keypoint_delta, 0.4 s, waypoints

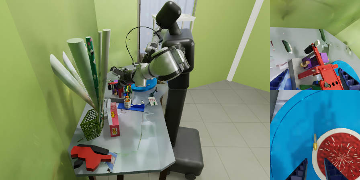R 45 768 1319, -43 90 -3, -7 0 100, 29. L -123 588 996, -60 44 66, 36 -59 72, 82. Camera 886, 0 57 82, 100 0 0

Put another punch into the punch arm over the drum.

R482541498501501496500501505 L500500500501497503498502496
